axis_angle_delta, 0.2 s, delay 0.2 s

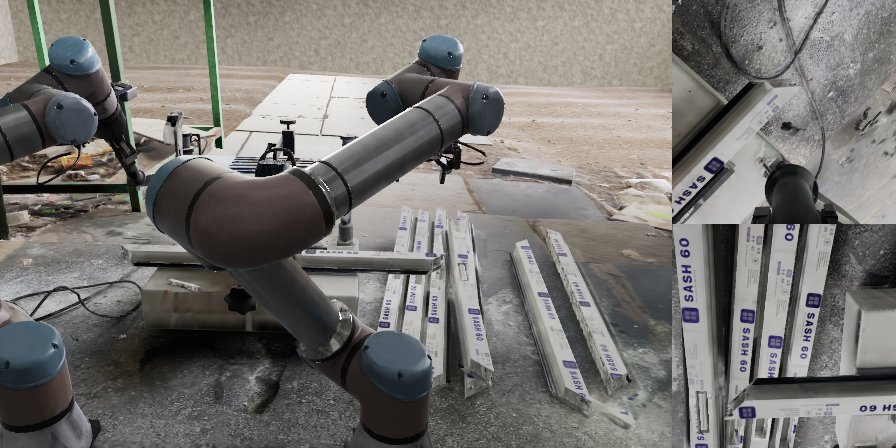R 368 -371 424, 47 1 -88, 2 100 2, 87. L 418 274 446, 65 5 -76, 53 69 49, 30. Camera -765 -224 772, 93 2 -37, 3 -100 1

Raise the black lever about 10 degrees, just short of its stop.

left position: 1.6 0.0 6.7; rotation: 0.00 1.00 0.00 8.6; gripper: 0.0
